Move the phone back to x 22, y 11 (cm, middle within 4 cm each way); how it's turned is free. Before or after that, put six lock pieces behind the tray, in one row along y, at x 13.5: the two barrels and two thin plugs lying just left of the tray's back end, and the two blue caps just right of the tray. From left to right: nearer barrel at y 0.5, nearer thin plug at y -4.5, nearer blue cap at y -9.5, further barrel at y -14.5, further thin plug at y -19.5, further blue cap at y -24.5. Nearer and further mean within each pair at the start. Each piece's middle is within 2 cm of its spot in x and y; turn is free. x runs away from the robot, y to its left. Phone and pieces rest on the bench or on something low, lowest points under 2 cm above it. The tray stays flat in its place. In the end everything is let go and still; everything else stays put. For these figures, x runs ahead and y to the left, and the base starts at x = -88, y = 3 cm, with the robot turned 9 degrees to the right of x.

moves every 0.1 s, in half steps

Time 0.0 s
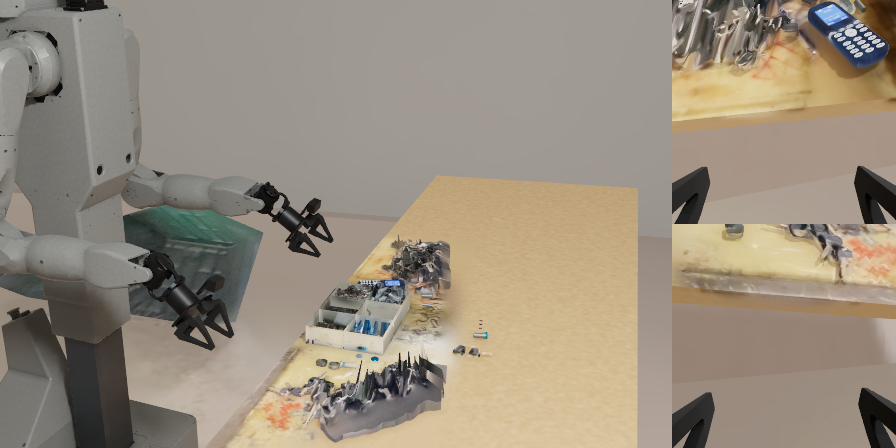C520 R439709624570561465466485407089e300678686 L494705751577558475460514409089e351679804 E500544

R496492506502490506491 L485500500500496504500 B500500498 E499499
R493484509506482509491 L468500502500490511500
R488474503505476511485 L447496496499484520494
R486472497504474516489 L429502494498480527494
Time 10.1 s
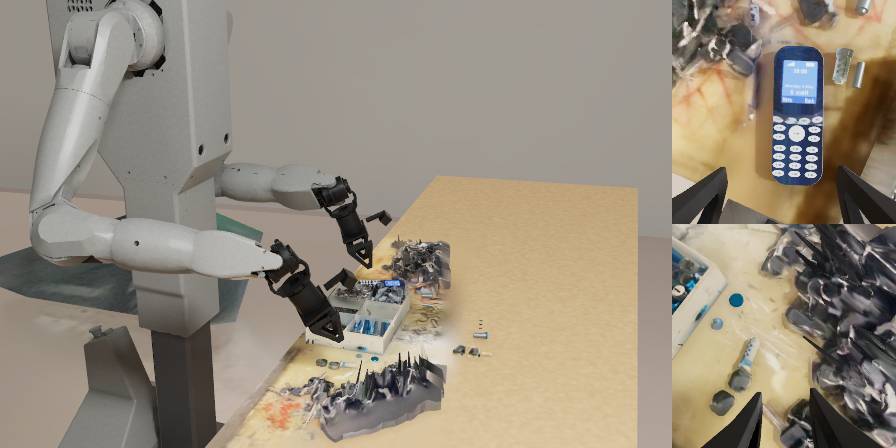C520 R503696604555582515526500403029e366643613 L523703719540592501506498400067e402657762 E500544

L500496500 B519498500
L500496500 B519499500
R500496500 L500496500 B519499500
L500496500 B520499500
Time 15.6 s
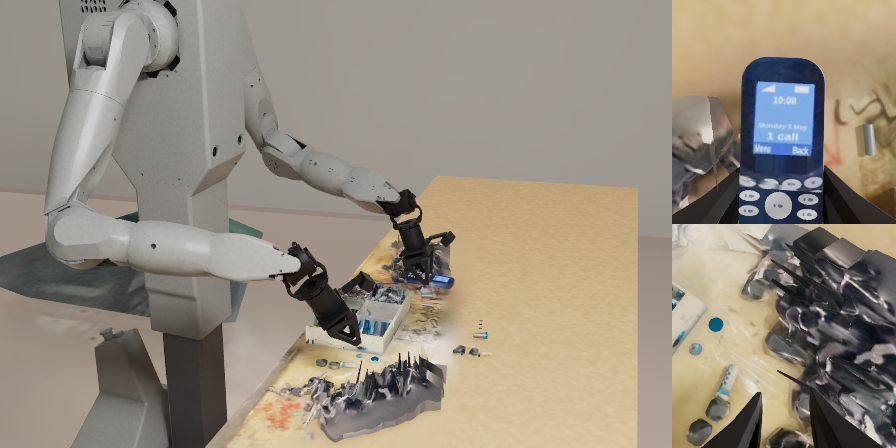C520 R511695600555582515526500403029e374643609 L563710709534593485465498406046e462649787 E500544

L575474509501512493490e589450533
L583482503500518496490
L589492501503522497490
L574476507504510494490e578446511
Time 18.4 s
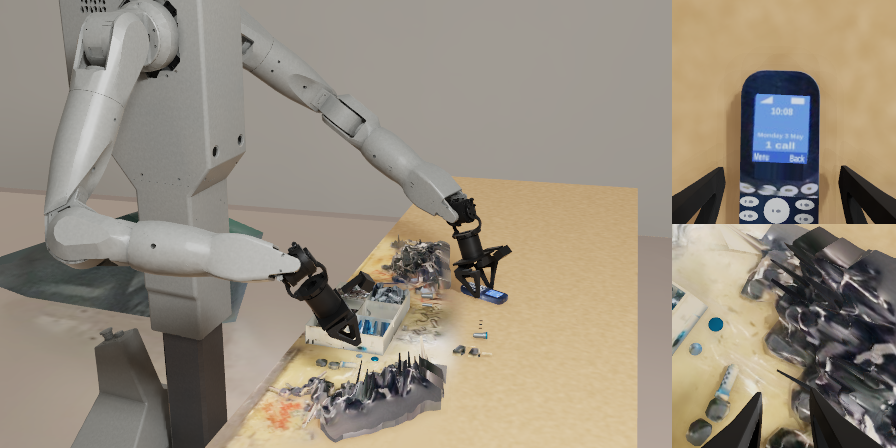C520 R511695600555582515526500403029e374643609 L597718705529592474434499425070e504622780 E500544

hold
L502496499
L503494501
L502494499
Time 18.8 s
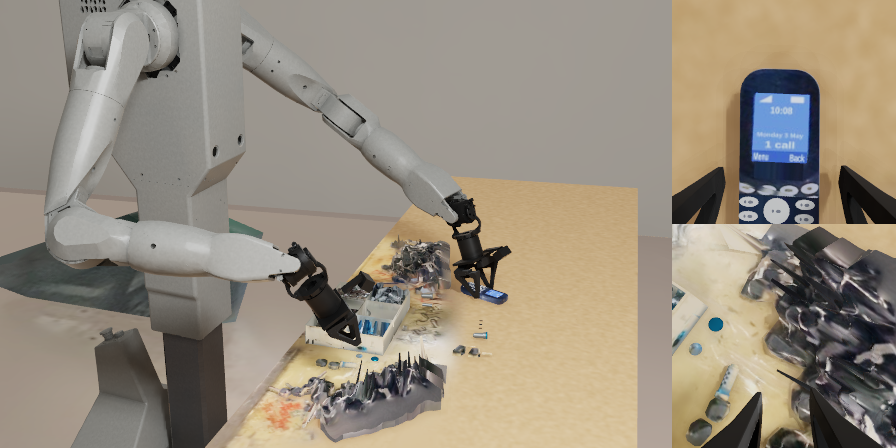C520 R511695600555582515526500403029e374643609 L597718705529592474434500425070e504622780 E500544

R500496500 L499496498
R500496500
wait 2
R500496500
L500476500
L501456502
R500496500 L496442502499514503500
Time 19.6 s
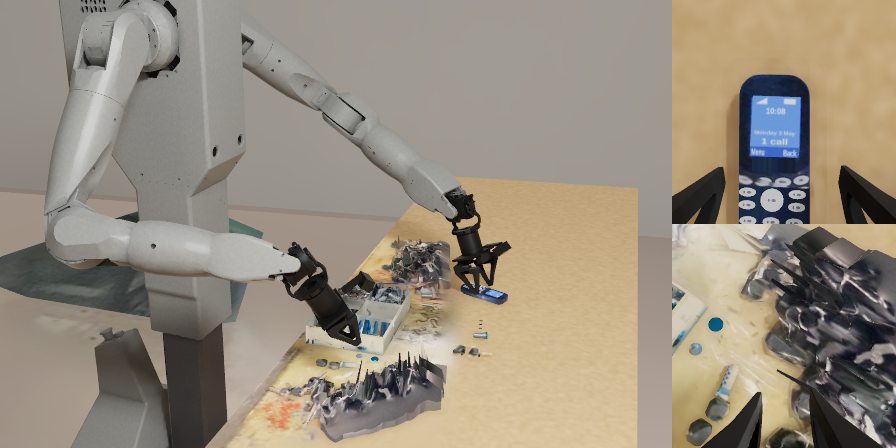C520 R511695600555582515526500403029e374643609 L596714704528592473432499427070e505620783 E500544

L494438507501526502500
L488446513504534498493
L481456512504536498493
L463474511504538498492
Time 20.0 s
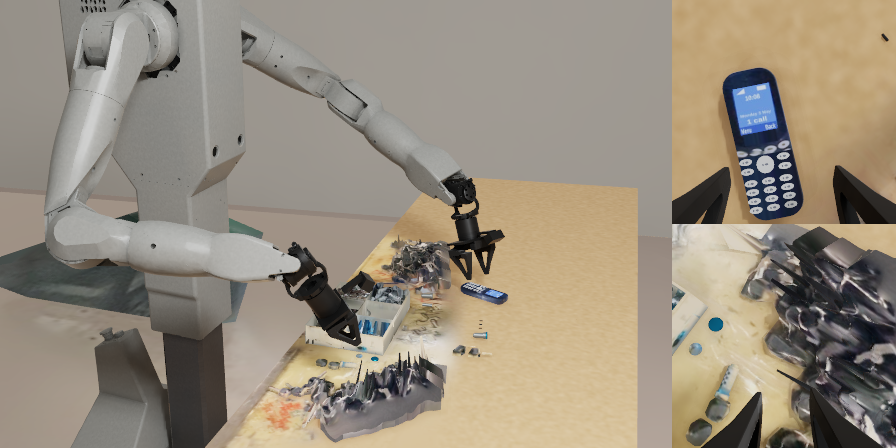C520 R511695600555582515526500403029e374643609 L593706705521593469418500442063e508613790 E500544

L452484509502538499500e515456542
R502496499 L444490506502540499494e511458539
L448490510504540498500
R500496500 L455486507501538497494
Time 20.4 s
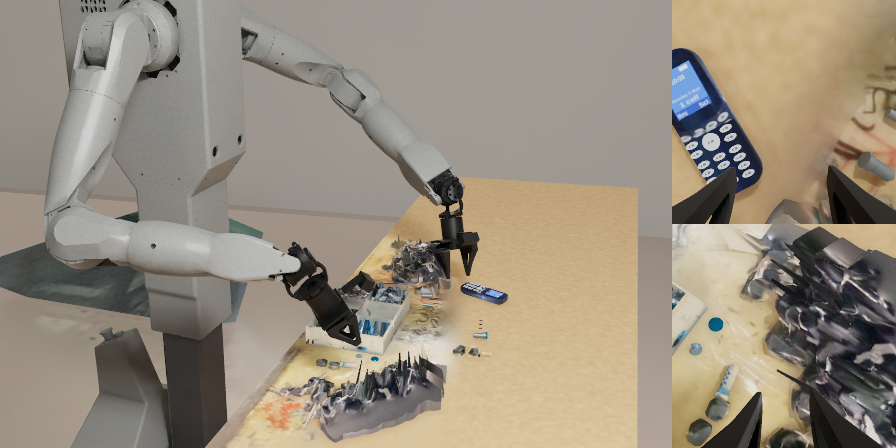C520 R511695600555582515526500403029e374643609 L579706706511593466404501472055e510607798 E500544

R500496500 L450490505502538499500
R500496500 L447496507503540501493
L450498503503536501495
L472492501502522499500
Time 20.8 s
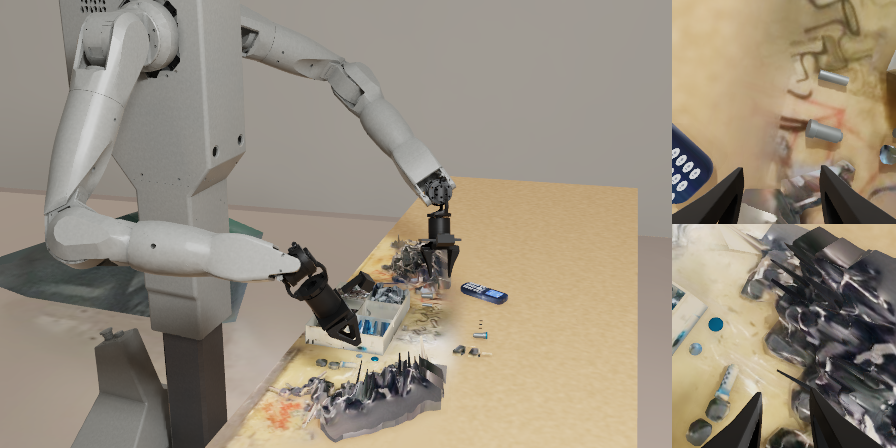C520 R511695600555582515526500403029e374643609 L568708707501594466400500496047e511603801 E500544

R500496500 L479498496500520500500e494504502
L478504494500522500500e493510499
R500496500 L475514497500520500500
L467520503503516503500
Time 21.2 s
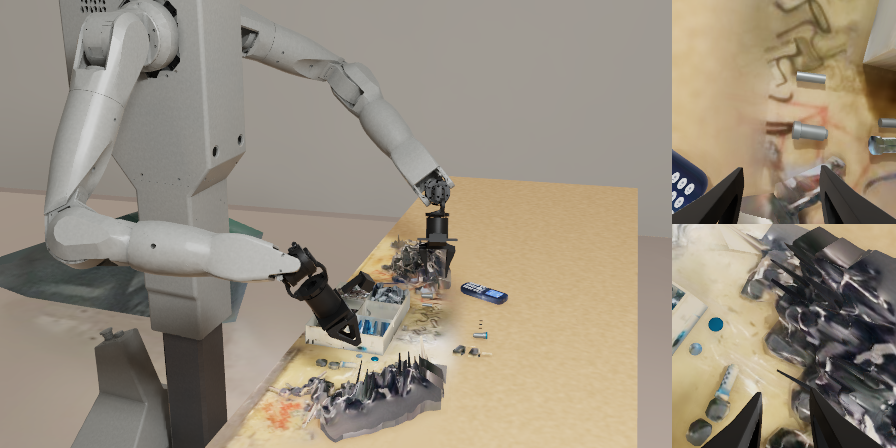C520 R511695600555582515526500403029e374643609 L566707707498594465401501510047e510603802 E500544

R500496500 L478514498503512501500
L489506494500510500500
L490508491501510502500e493514492
L490510496503510501500e490518491
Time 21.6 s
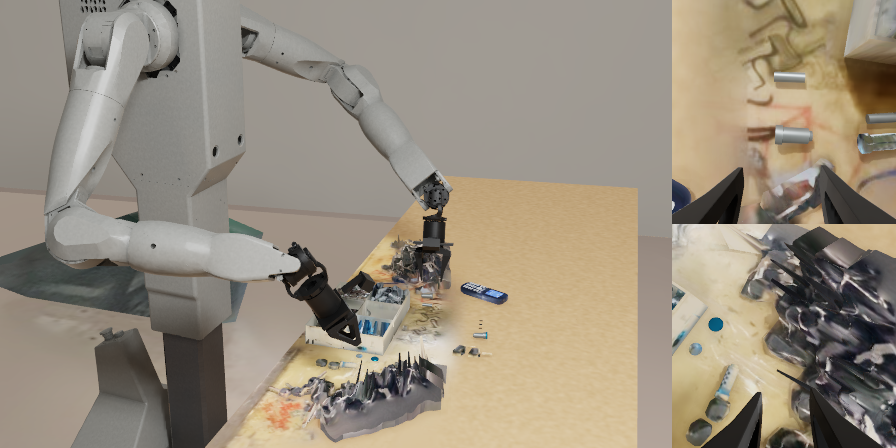C520 R511695600555582515526500403029e374643609 L563709706495594467402501519047e510605800 E500544

L485514495500508500500
L481516501501506502500
L488508503
hold
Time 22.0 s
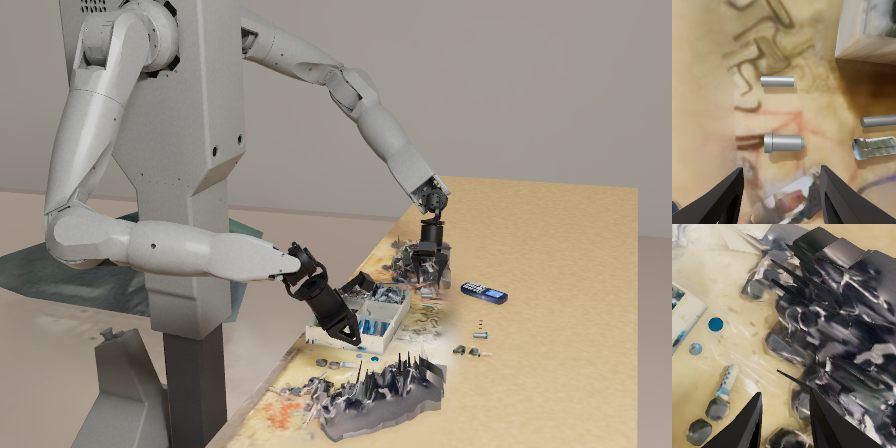C520 R511695600555582515526500403029e374643609 L561712706493594468403501523047e509606800 E500544

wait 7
L500496500
hold
hold
L502496499
L500510494500498500500
R500496500 L498522486500496500500
L494530485
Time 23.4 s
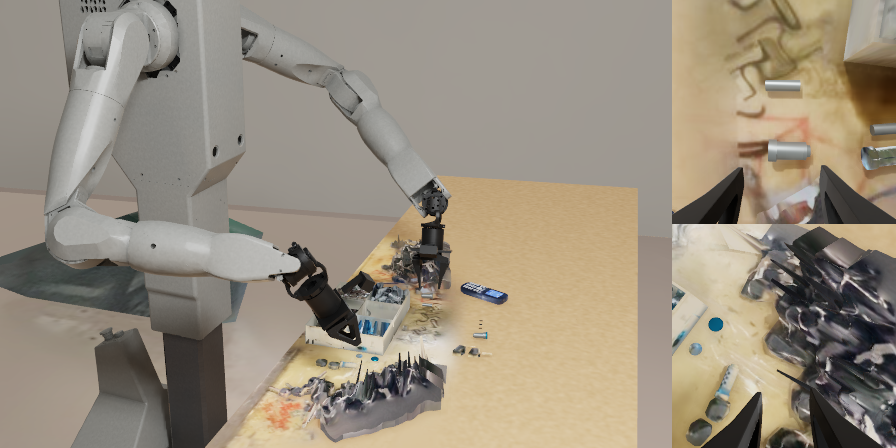C520 R511695600555582515526500403029e374643609 L561715704494594468402501521047e509608798 E500544

L491530484501496502500
L495520489
L498512496
L500504500500498500475
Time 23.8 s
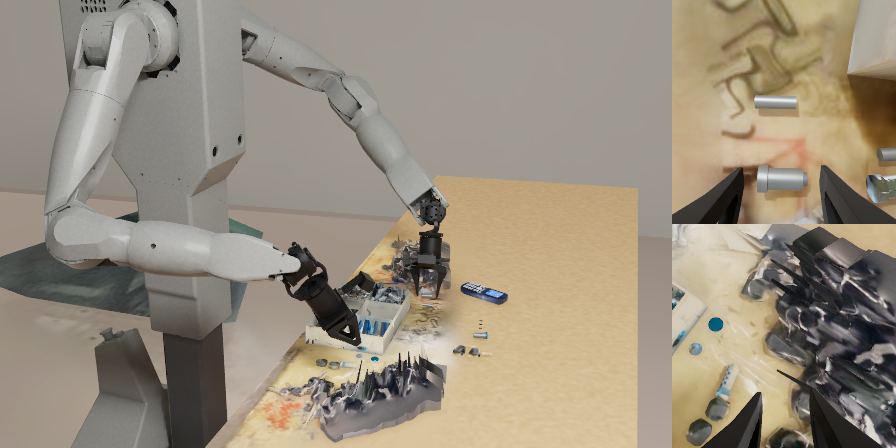C520 R511695600555582515526500403029e374643609 L560719702494595468402500521040e508611794 E500544

L503500501500498500475
L501498502498500501488
L502498504498500501494
L502498504500500500494
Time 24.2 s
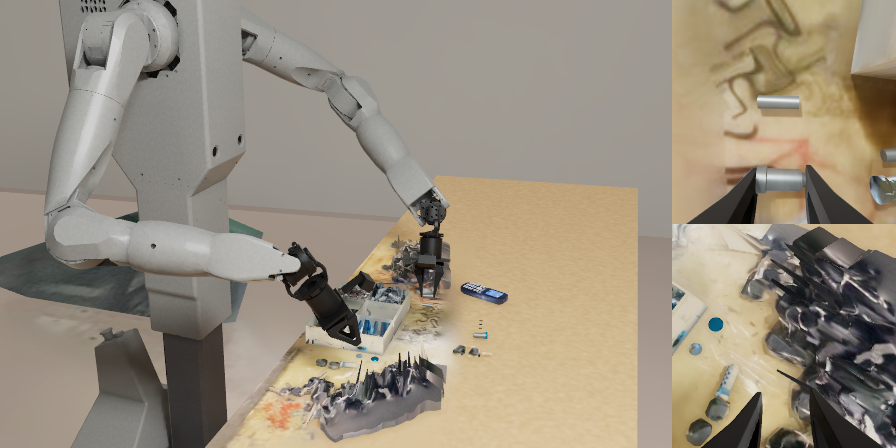C520 R511695600555582515526500403029e374643609 L560719702494594468402501521029e508611794 E500544

L499498503500498500494
R500496500 L502484506500498500504
L500474511500500500490
L505442524500500500504
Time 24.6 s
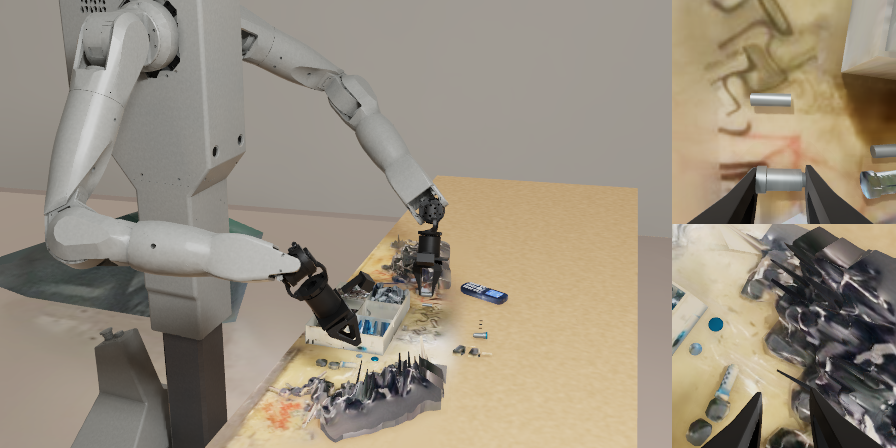C520 R511695600555582515526500403029e374643609 L559718703494594468402500520029e508610795 E500544

L512418534
L519434525e499474539
L519466510e496492517
L500496500
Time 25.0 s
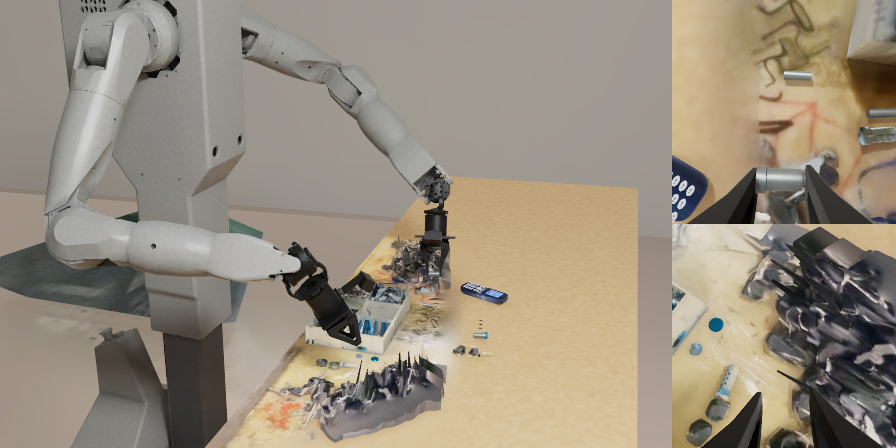C520 R511695600555582515526500403029e374643609 L564706707496594467402502519029e508605803 E500544

R502496499 L481510501
L489502500
R500496500 L501494497
R500496500 L501494497
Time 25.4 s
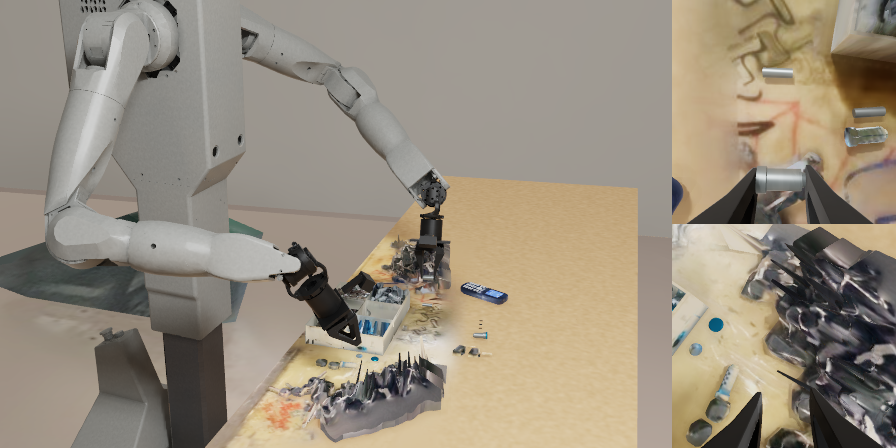C520 R511695600555582515526500403029e374643609 L561708707494594468402500519029e508606803 E500544

L501494497
L501494497
R500496500 L499494498
R500496500 L500494500
R500496500 L502494499
L503496501
L503496501
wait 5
L501496480
L502496462
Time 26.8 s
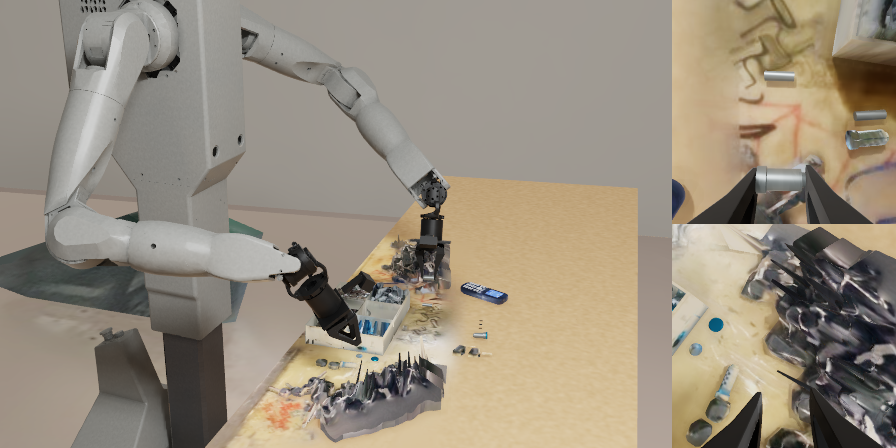C520 R511695600555582515526500403029e374643609 L561708706494595468402500519029e508607801 E500544

L502496435
L500496420
L499496418
L500496420500504500500
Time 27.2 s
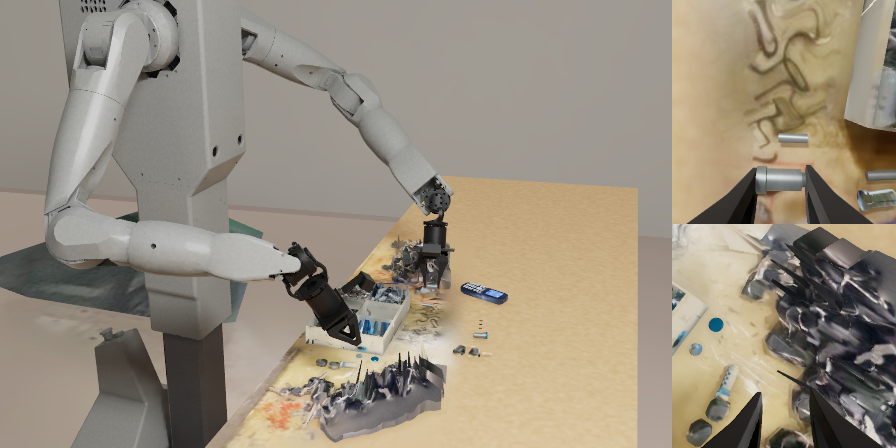C520 R511695600555582515526500403029e374643609 L561708692493594468402500520029e510609791 E500544

L503496421
L504494420
L499496444
L497498445e498514451
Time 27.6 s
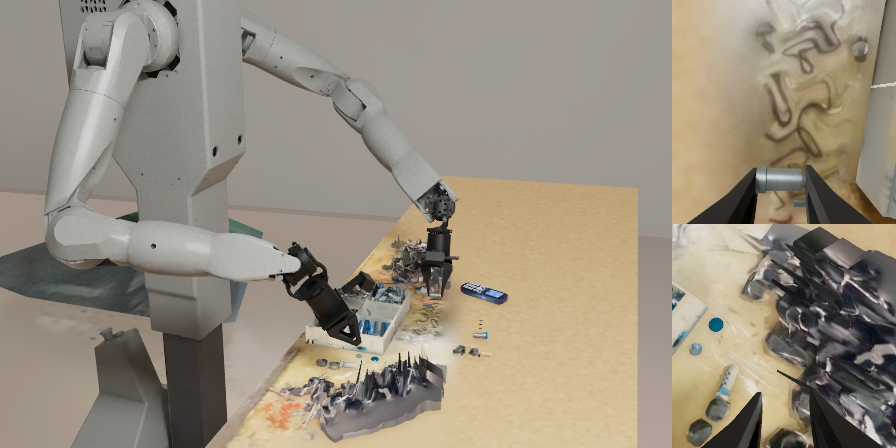C520 R511695600555582515526500403029e374643609 L562708678493594467402500521029e512611779 E500544

R500496500 L503500438e496514441
L506502429
L490502444
L489500442
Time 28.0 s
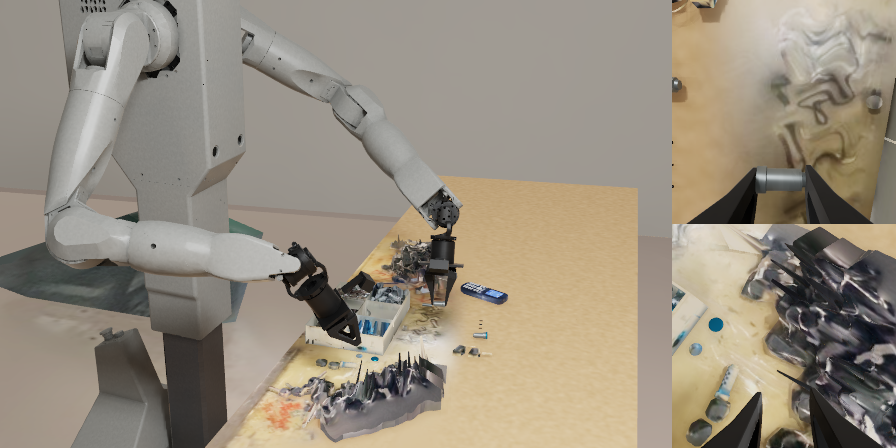C520 R511695600555582515526500403029e374643609 L562708666493594467402500521029e512614767 E500544

L500500437500502500500
L509498427
L499494440
L492504443
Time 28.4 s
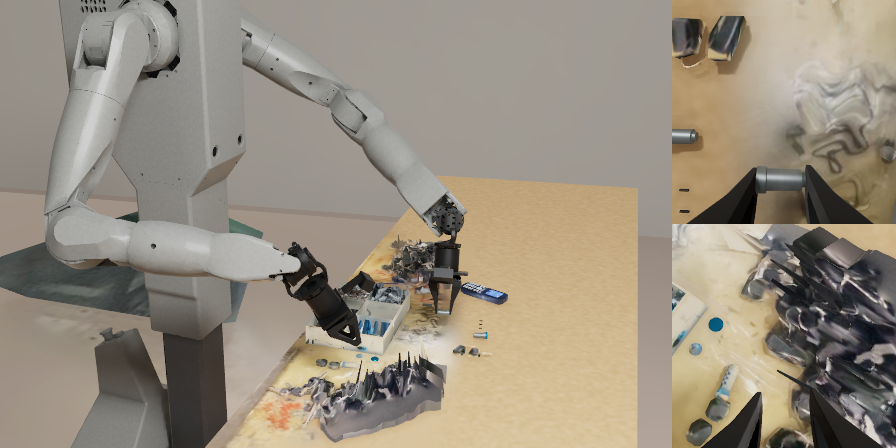C520 R511695600555582515526500403029e374643609 L564708656493594468402500521029e511614757 E500544

L496518452
R500496500 L502524462502502499500
L498518462
R500496500 L493508473
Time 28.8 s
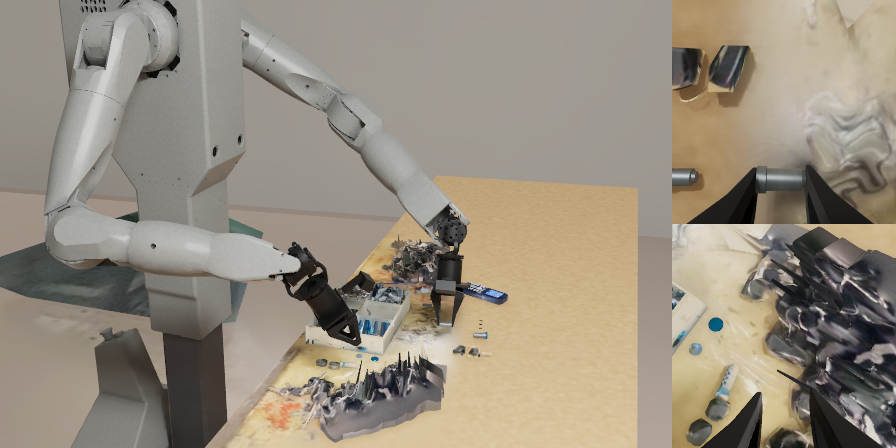C520 R511695600555582515526500403029e374643609 L564713650493595468402500522029e509615745 E500544

L495508483
L498514494
L502520504
R502496499 L498518501
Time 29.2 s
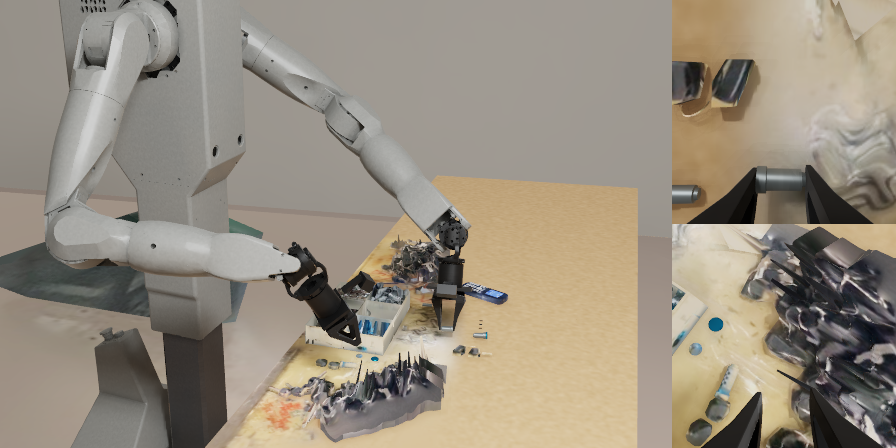C520 R511695600555582515526500403029e374643609 L565714647493594468402501522029e507616741 E500544

L496518500
R500496500 L490516496
R500496500 L490516497
L492514501501502502521
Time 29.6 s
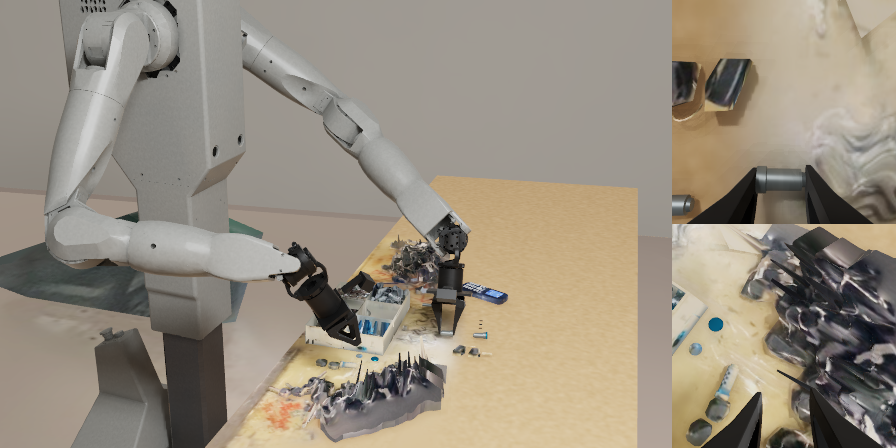C520 R511695600555582515526500403029e374643609 L565717647493594467402501522029e506616738 E500544

L494510502500500500521
L494506502500500500513
R500496500 L494506502
R500496500 L494504500
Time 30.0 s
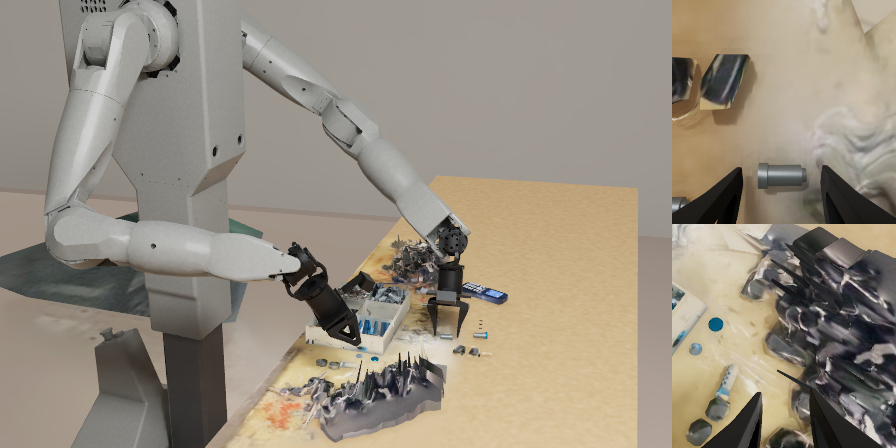C520 R511695600555582515526500403029e374643609 L565718647493594468402501522048e505617738 E500544

R500496500 L494502500
L494502500
L496502502
hold
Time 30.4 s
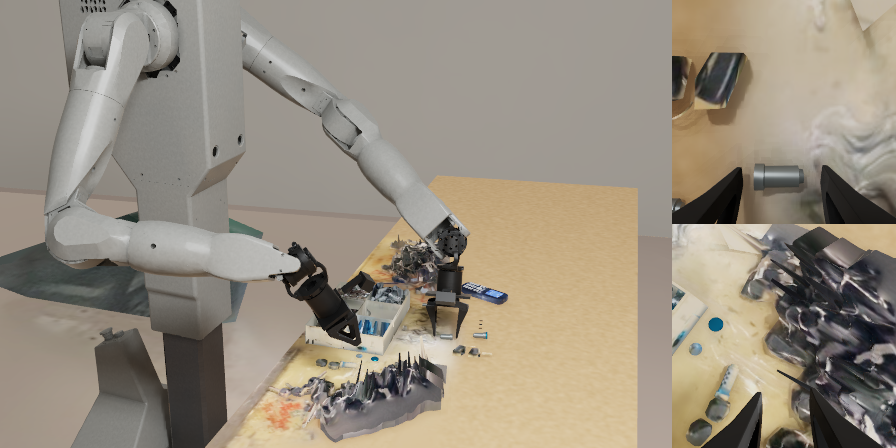C520 R511695600555582515526500403029e374643609 L564719647493594468402500522048e505617738 E500544

R500496500
L500496500
L500496500
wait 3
L500478500
L500460500
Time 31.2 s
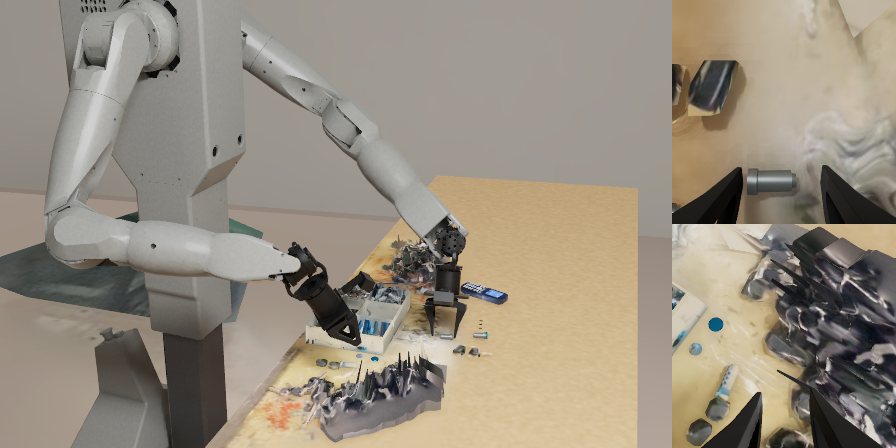C520 R511695600555582515526500403029e374643609 L562717646492594468403500523048e506617740 E500544

L503432514
L512410530
L516432556
L516466576
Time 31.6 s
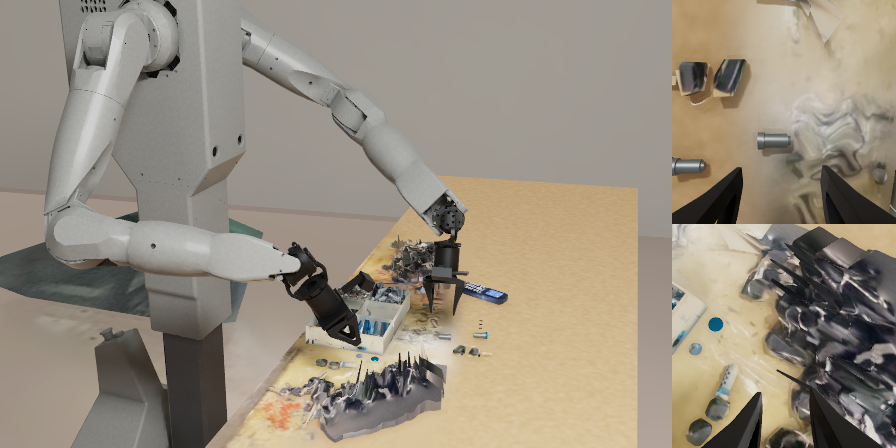C520 R511695600555582515526500403029e374643609 L563704652493594467403501524048e511613754 E500544

R500496500 L505492587502496499500
L493504589503496501495
L491504584501496502495
L494502580e490504577
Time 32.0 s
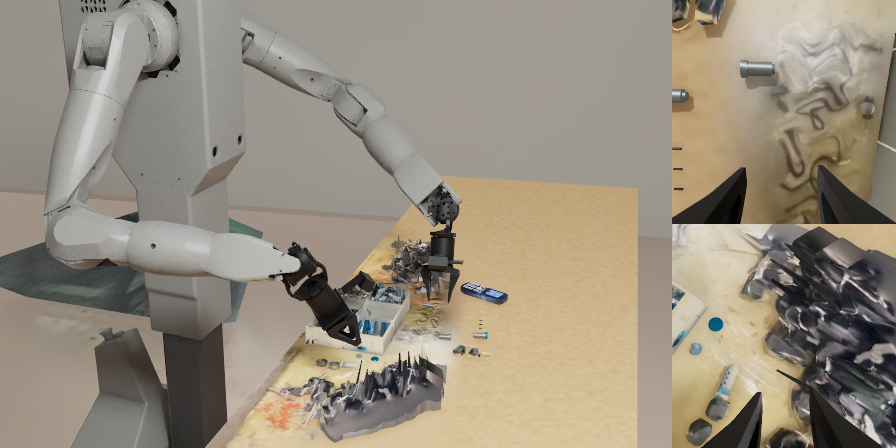C520 R511695600555582515526500403029e374643609 L562705666494594468403501523043e512612769 E500544

L496502581e487502574
R500496500 L493506583
L492506581
L497502551
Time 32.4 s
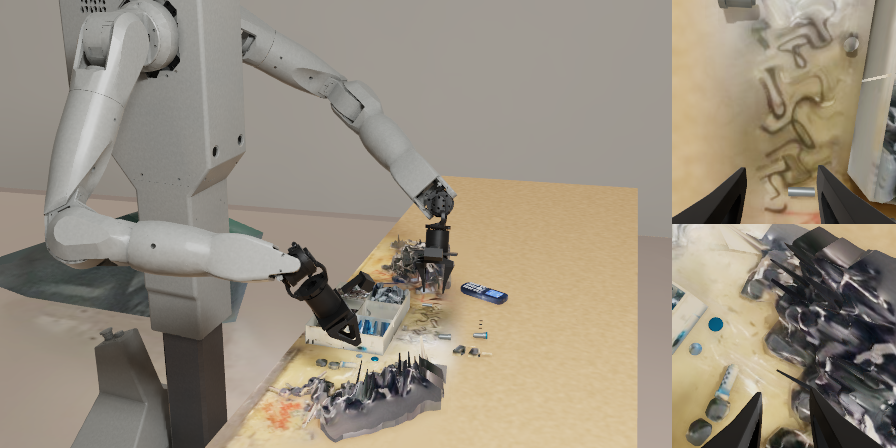C520 R511695600555582515526500403029e374643609 L561706681493594467402500521043e510613783 E500544

L500504541
L496504534
L491506536500498500500
L495508536
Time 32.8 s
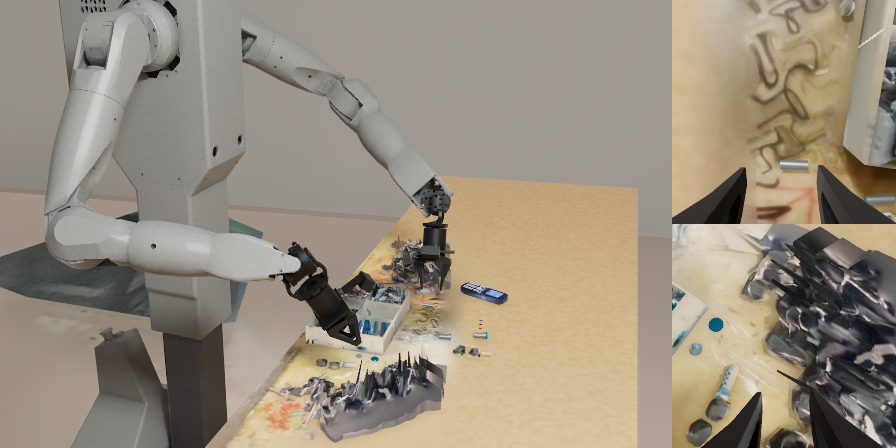C520 R511695600555582515526500403029e374643609 L560707688494594467402501521043e509612789 E500544

L498506531
L499500520
R500496500 L497502510
L497506503
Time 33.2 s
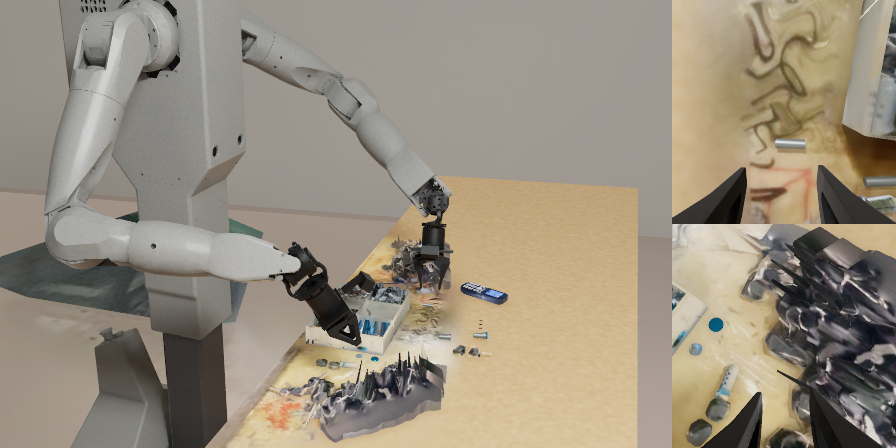C520 R511695600555582515526500403029e374643609 L560709693494595468402501520043e508612792 E500544

L495510504
L498512505
L498510505
L497506503
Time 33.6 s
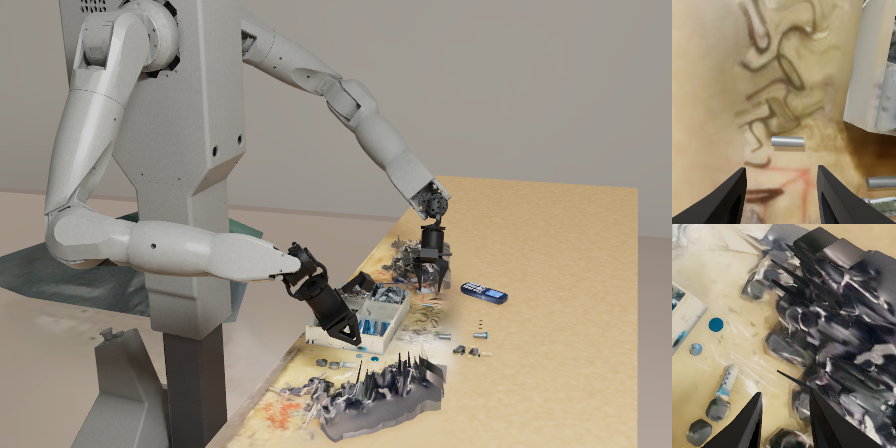C520 R511695600555582515526500403029e374643609 L560712694494595468402501520043e507613792 E500544

hold
hold
L501496497
L501496497
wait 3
L500496500
L500496500
hold
hold
R502496499
hold
L500510494
R500496500 L497524486500504500500
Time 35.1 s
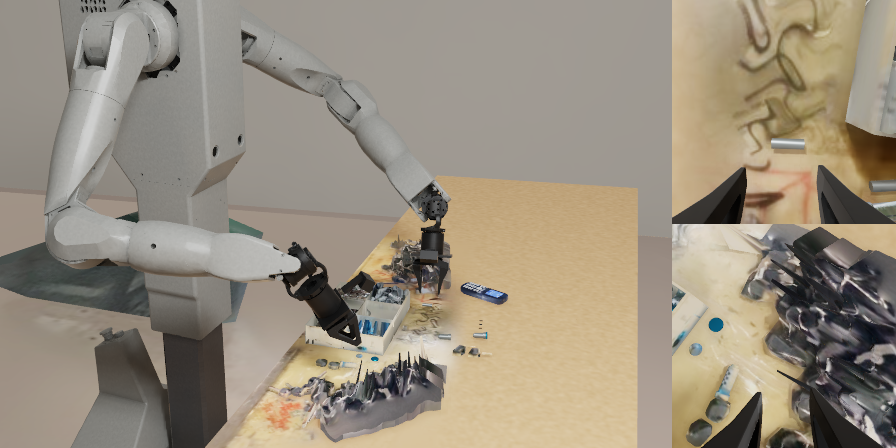C520 R511695600555582515526500403029e374643609 L560713694494595468402501520043e507614792 E500544

R500496500 L492530481
R500496500 L488530481501504502500
R500496500 L491522489
L497514497
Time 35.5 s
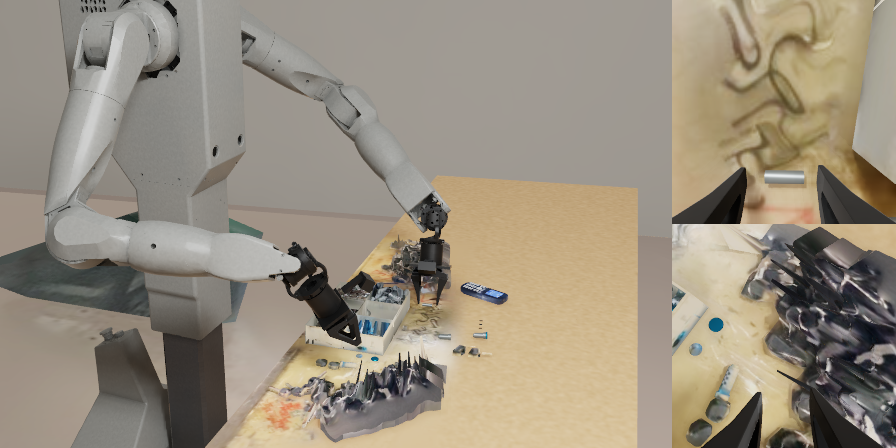C520 R511695600555582515526500403029e374643609 L559719690493594468402500522043e507617786 E500544

L497504499500502500473
L499500503500502500473
L502498504500500500487
L501498502500500500494
